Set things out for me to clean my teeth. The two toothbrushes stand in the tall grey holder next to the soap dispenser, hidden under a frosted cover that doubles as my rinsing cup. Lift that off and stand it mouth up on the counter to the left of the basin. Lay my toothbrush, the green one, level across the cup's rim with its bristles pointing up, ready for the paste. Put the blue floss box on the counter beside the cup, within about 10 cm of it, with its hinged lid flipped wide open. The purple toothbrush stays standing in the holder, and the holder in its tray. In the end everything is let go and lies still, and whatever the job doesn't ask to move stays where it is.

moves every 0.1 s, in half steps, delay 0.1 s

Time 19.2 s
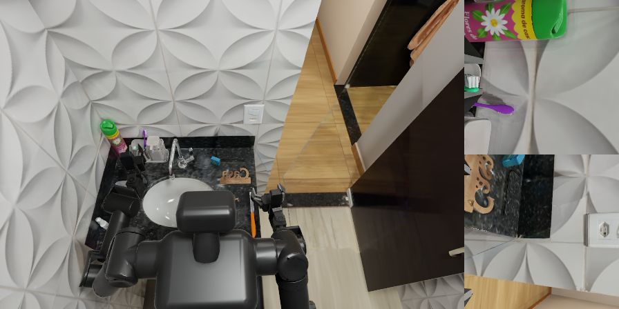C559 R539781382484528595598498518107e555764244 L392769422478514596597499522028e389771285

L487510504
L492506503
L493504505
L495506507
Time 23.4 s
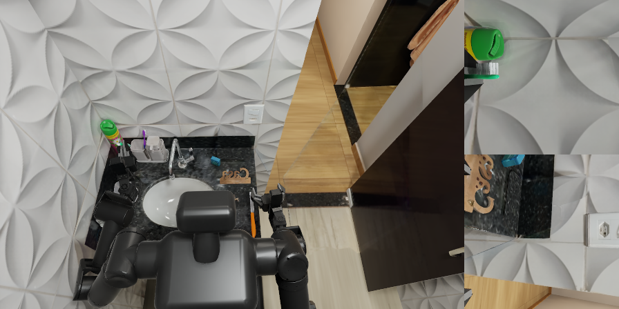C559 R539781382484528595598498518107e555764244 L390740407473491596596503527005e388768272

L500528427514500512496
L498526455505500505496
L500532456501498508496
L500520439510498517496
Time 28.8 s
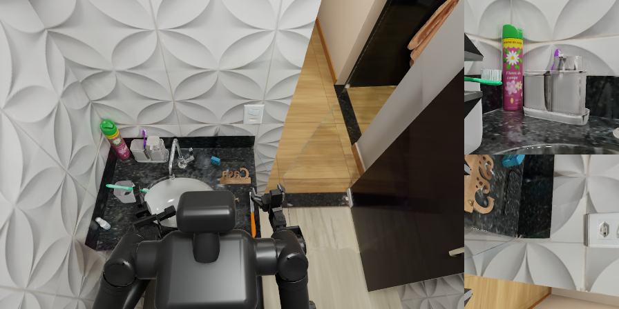C559 R539781382484528595598498518107e555764244 L401778372462503593500600497033e401761244

L538502461502506486500
L556504471504510472500
L559500496502514468500
L554500518503514466500
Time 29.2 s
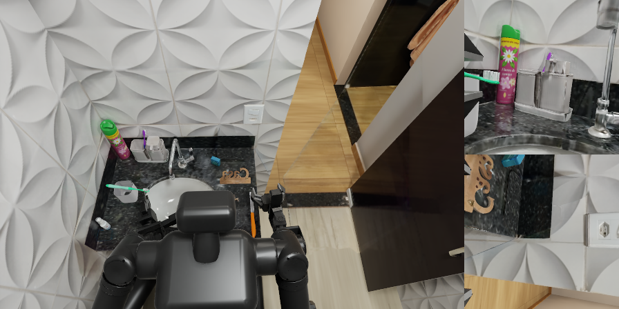C559 R539781382484528595598498518107e555764244 L411779367469508595517599498033e403758239

L550496531505514466500
L551494539505514466500
L549496541503512466500
L551498541503512466500
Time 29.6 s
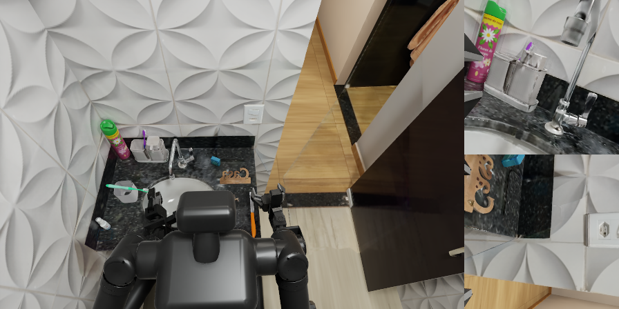C559 R539781382484528595598498518107e555764244 L422780374482513597541591495033e404761242

L555502542501512466532
L555508542499512465532
L557510542499510465520
L555514542498508467505e510532546
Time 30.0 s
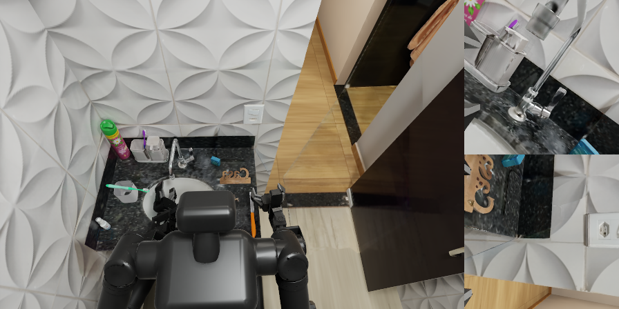C559 R539781382484528595598498518107e555764244 L434783382494518598563577490064e407767248

L537506527499506480500e495520536
L537506527499506482500
L552518533496508473500
L541512528497506479500
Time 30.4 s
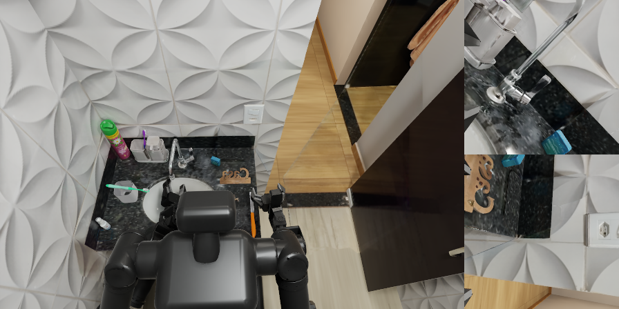C559 R539781382484528595598498518107e555764244 L443787388503521598576563484065e409771255

L538508530497506479500e501518538
L552516533494508471500e502520547
L538508530497506481500
L540506530497504481500
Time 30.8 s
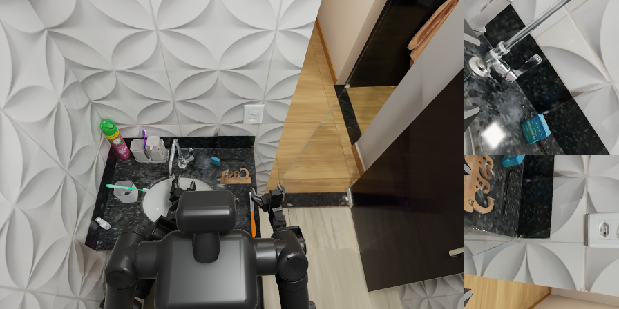C559 R539781382484528595598498518107e555764244 L452789394511524596584550478065e412775262

L556514534494506471500
L543508526495506477500e496512542
L539508528495504479500e487510547
L552512535493508477500
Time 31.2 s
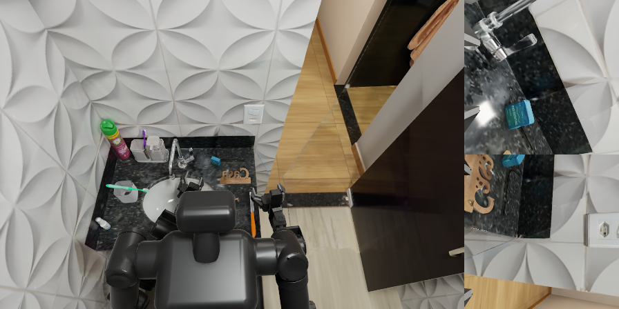C559 R539781382484528595598498518107e555764244 L461793399520526594590532472065e415778269

L541508528495506481500
L540506530495504479500
L548512535493504475500e503508551
L542508534493502479500e490506555
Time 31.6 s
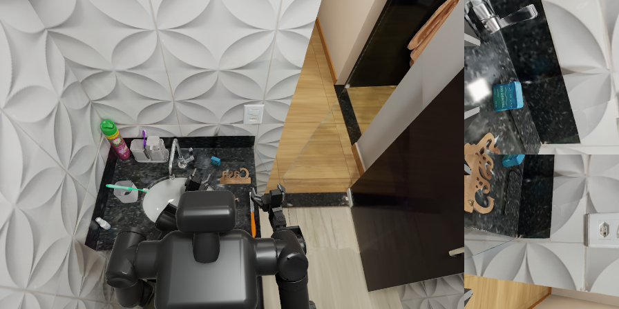C559 R539781382484528595598498518107e555764244 L473796405529528592594512467065e418780278

L530504532497504490500
L526506530497502492500
L523506525497502492500
L519502521499502494500e480498542
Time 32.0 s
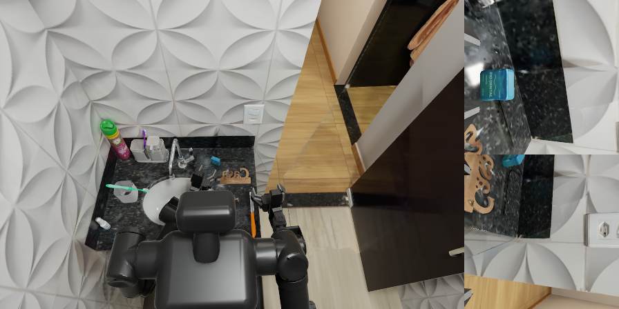C559 R539781382484528595598498518107e555764244 L478798411533528590594504465065e418780286

L514502518499500496500e470496542
L508502517500502500500
L510500514
L511502512501502496500
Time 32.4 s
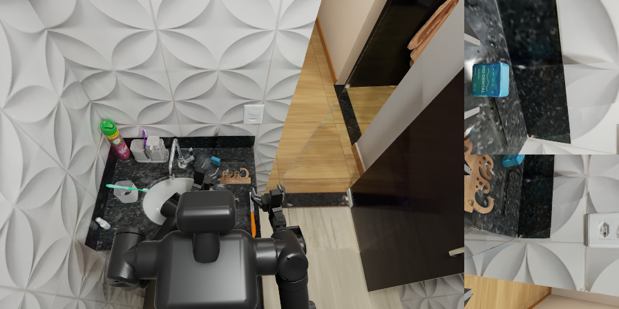C559 R539781382484528595598498518107e555764244 L479799413533529590593503465065e415780291

L512502512e482496528
L509504511499500496500e478494531
L503500508
L501498504
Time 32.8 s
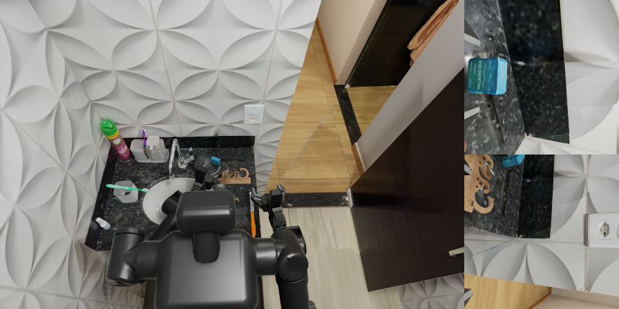C559 R539781382484528595598498518107e555764244 L482799415535528589593499464065e414780295

hold
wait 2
L504504515500502502500
L510508530
L514506532500504500500
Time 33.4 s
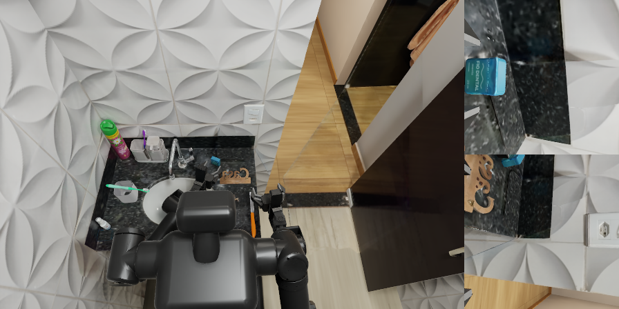C559 R539781382484528595598498518107e555764244 L482801419536529589593500463065e414779298

L514504528e492492541
L509504523500502500500e485490538
L505504523502504502500
L504502513502502500494
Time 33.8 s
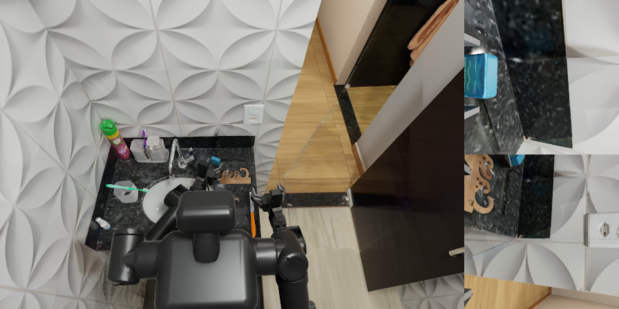C559 R539781382484528595598498518107e555764244 L484802423537529588592500461065e414778303

L501500504500500500494
L504498499500500500488
L502498500500500500488
L502498500500500500488
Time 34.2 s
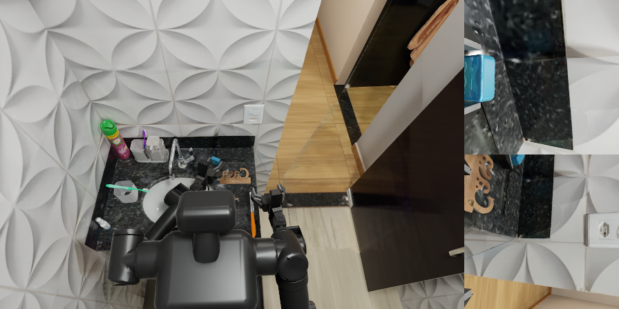C559 R539781382484528595598498518107e555764244 L484802423537529588592500461050e414778304

L502498500500500500488
L502498500500500500488
L502498500500500500488
L500498500500500500494
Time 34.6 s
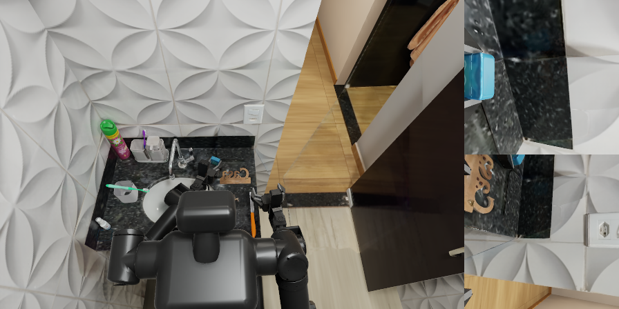C559 R539781382484528595598498518107e555764244 L485802423538529588592500461045e414778304

L500500500500500500494
L500492498500500500494
L501484496500500500504
L499470494e477494507
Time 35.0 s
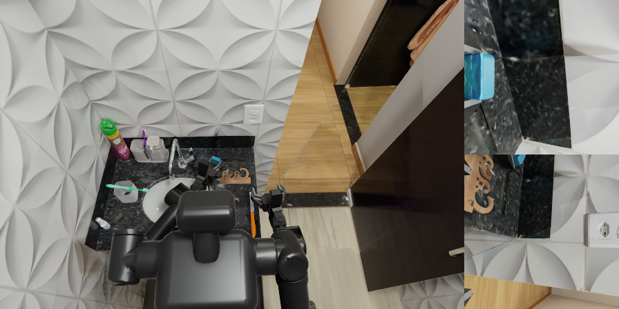C559 R539781382484528595598498518107e555764244 L485800423538528588592500461045e413778305

L495466491e471492508
L497476495
L500492498
hold
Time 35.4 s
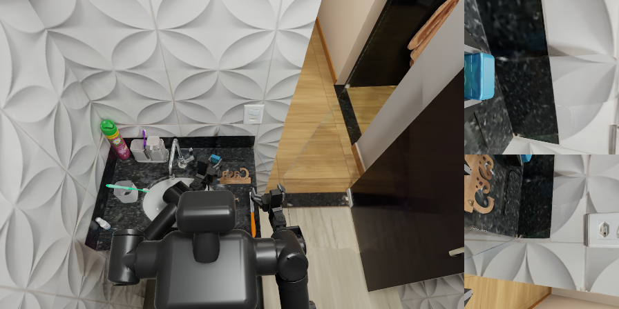C559 R539781382484528595598498518107e555764244 L485795422538528588592500461045e410777306

hold
hold
R471498508497490504460 L497498481497504504500
R441494516497478506460 L495492465495508507500
R441488518499478506460e557512542 L495494465495508507500
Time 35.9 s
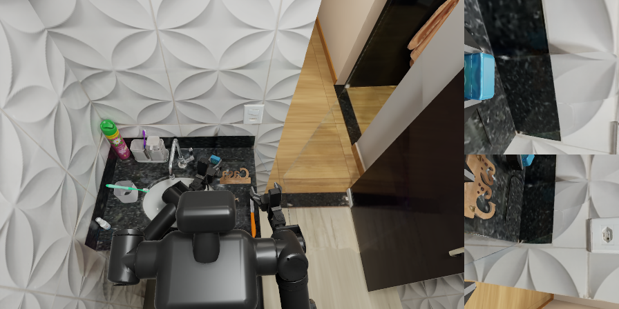C559 R532780384474529592596502526072e559765248 L484794418540532586591502458045e407776305

R441488518497478506460e564512549 L493492463495508509500
R433492519495474503460 L492492456495508509500
R447490517497480504460 L495492465497506508500
R447490519497478506463 L493494463495508507500
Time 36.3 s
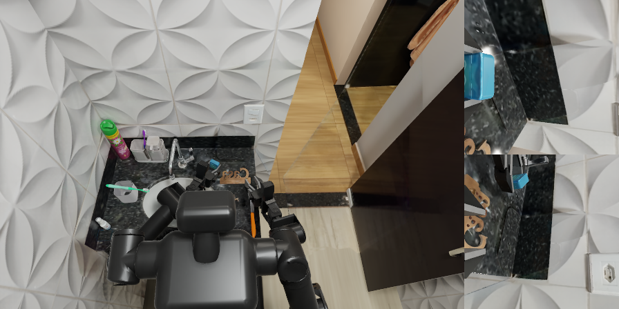C559 R521779387461530587592506539024e566768257 L483793411542536583588506453045e402775303

R435492519495472507477e531518569 L494488455493510509500
R455490516497480504493e529512554 L492490469495508507500
R459490517498480502500 L492486469495508505500
R443490518493472505500 L490486454491510509500
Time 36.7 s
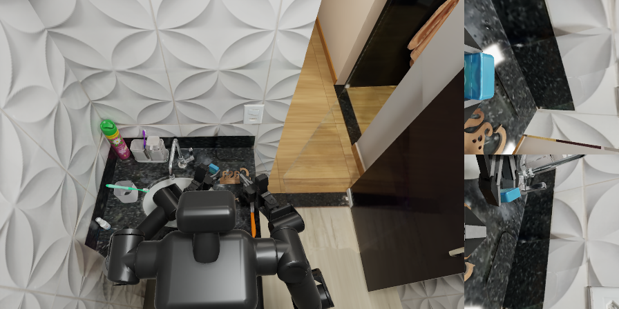C559 R510778389445532578583511554000e570772269 L483791403545543578584508447045e398774302

R445486521493468507500 L491480450490510511500
R453484522495468507500 L490478452493510509500
R457488522495470505500 L494484473497506506500
R456490524493470505500 L493494495
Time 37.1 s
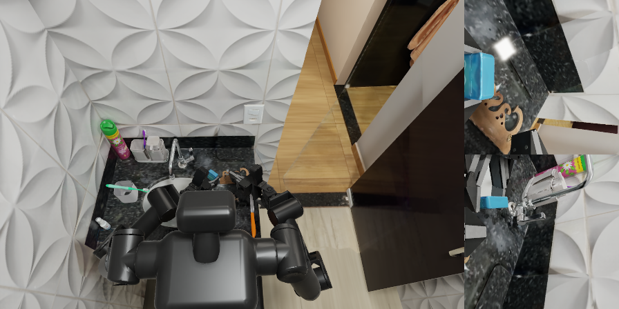C559 R499777392427532560567519571000e572774283 L481787394547550573580510441045e395772302

R473494517495482503500
R479498517500492502500
R472506514500494502500
R474504515500494500500
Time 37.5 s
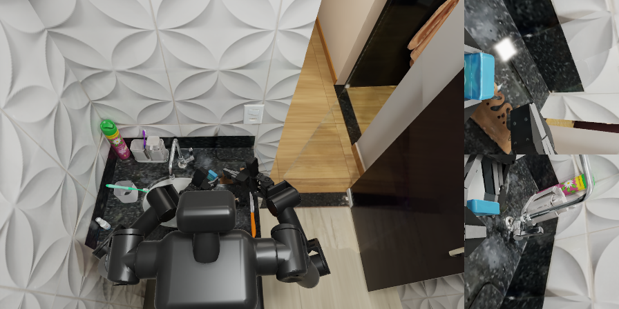C559 R494777396421532552560522577000e572774293 L481787394547550573580511441045e395772302

R478502511
R482502512500496500500
R483504508
R487502508498498502500
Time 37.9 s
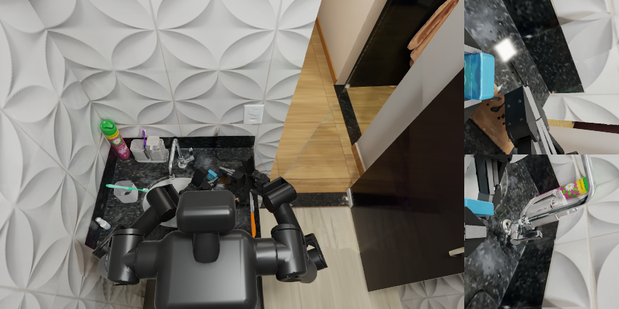C559 R490777398419532550558523579000e570774297 L481787394547550573580511441045e394772302

R487502508498496502500
R485502508
R489500505
R494500503
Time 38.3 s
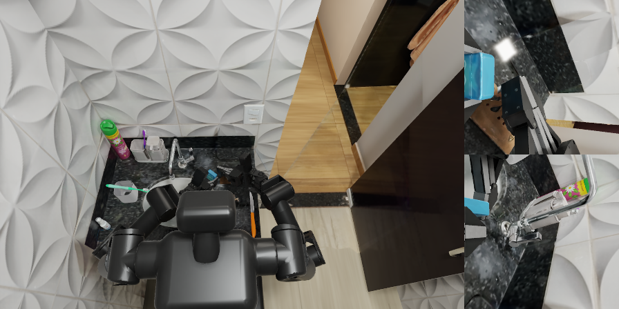C559 R487778399418532548556524579000e569775299 L481787394547550573580511441045e394772302

hold
hold
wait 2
R486496500
R472494498
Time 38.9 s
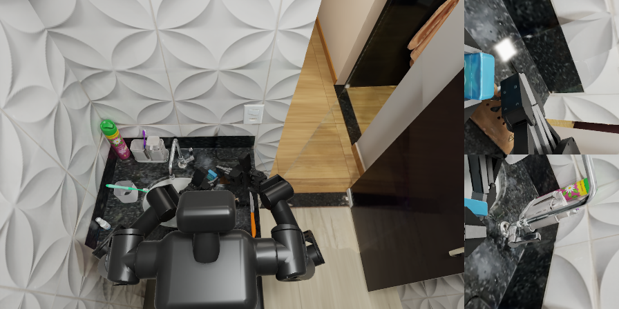C559 R485778399419532548556524579000e568775300 L481787394547550573580511441045e394772302

R475492492
R486492488
R492492487
R492490485
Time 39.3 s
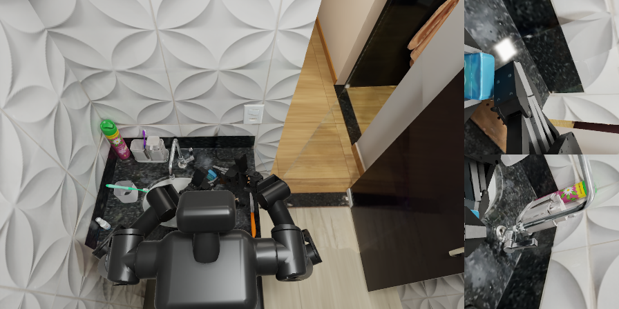C559 R483776398419532549557523579000e566776300 L481787394547550573580511441045e394772302

R488492482
R485494480
R488500484
R490502484
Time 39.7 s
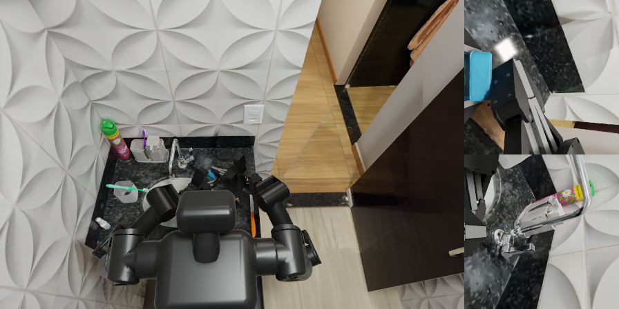C559 R481774396419531549557523579000e565776299 L481787394547550573580511441045e394772302

R490506483
R488506482
R488508482e509498495
R487510480e511498495
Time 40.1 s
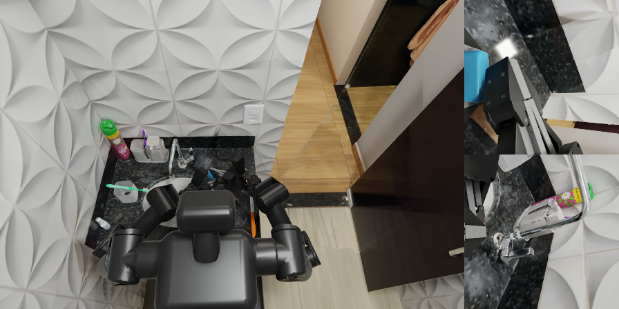C559 R479773394419531550557523579000e566776298 L481788394547550573580511441045e394772302

R492512485
R494512485
R494514487
R494514487
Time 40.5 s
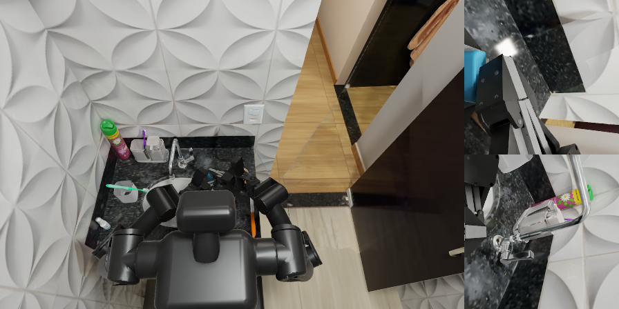C559 R479773393419531550557522579000e566776298 L481788394547550573580511441045e394772302

R495514489
R495514489
R495514489
R497514490
R497514490
R497514490
R497514492
R497514492
R497514492
R497514492
R497514492
R497514492
R495510489
R494506485
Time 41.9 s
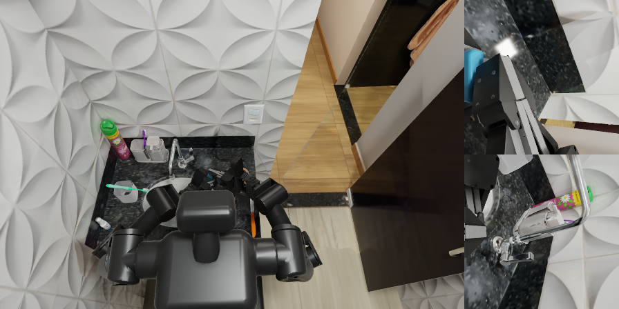C559 R479773393419530550557522579000e566776298 L481787394547550573580511441045e394772302

R492506483494496499500
R492506483494496501500
R492506485
R494508487
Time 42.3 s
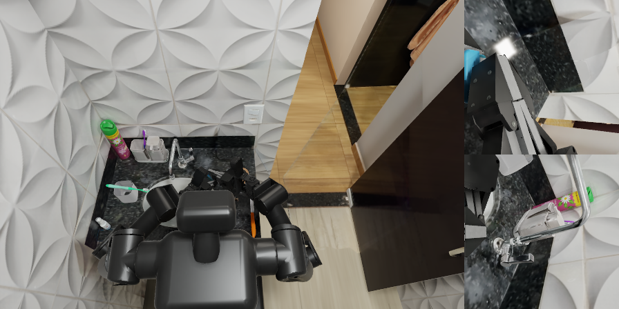C559 R478773391418531549556523579000e566776298 L481787394547550573580510441045e394772302

R495510491 L498504500
R497510492 L498504500
R497510492 L498504500
R497508494
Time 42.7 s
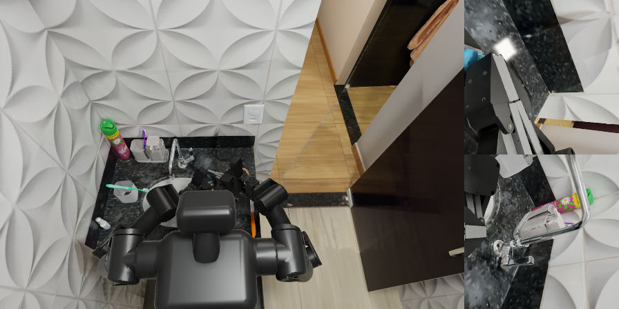C559 R478773391418531548556524579000e566776297 L481787394547550573580510441045e394772302

R499508496
R498506498
R498506498
R500504498
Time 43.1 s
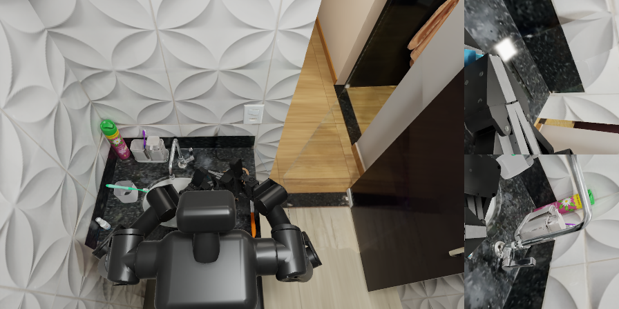C559 R477773390418531548556524580000e566776297 L481787394547550573580511441045e394772302

R500504498
R500504498
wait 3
R508488499
R516474498
R531468492504502501500 L474506486497486495500
R544464488508504501500 L445518472493472493500
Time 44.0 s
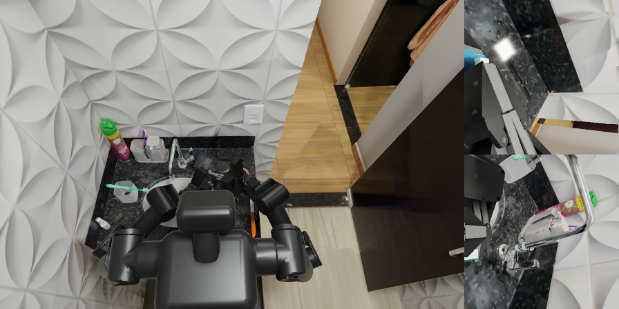C559 R481771388418532547555525579000e567776296 L477786394542549576584509447045e394773298

R532476490506502501500 L464526471491482495500
R532480490506504501500 L464526469491482495500
R539476483508506501500 L446522466491474491500
R530478488506504501500 L462524468491482493500
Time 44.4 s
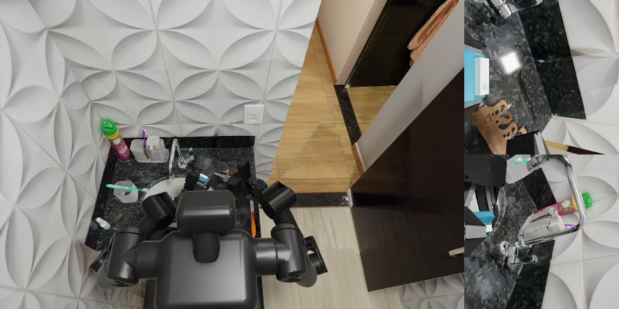C559 R488768384419531549557524579000e571774290 L468789389533550580592503461045e394773286

R530480486508504501540 L458528470493480493500
R537476483510506501540 L444524468493474491500
R530482486508506499540 L456528468493480493500
R530482486508506499521 L456524468495480491500
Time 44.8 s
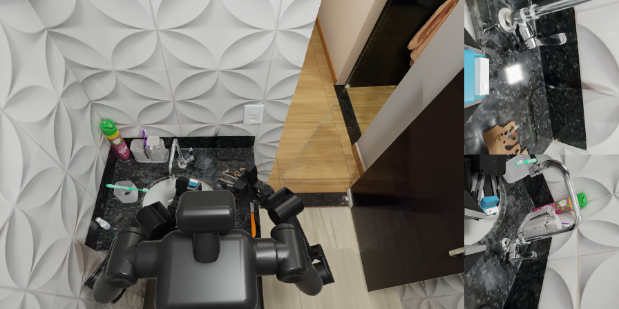C559 R493766380420530552559521578041e575772282 L459791385524549584597497474045e394772274

R537478483510508501509 L442524466495476489500
R532482484508506501500 L450526467493480491500
R530486484508506499500 L448528467495482491500e507478432
R535482483512508500500 L440522467500478488500
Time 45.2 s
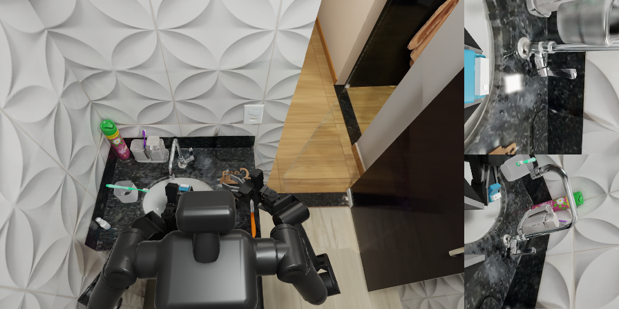C559 R499764377422527556562518577050e577769274 L448792381515547587599490489045e394768262

R533484482510508499500 L442528466497480490500
R519490493506504499500 L442528466497484492500
R506488501e514490498 L436524467501482490500
R503488505e515492506 L434524467501482490500
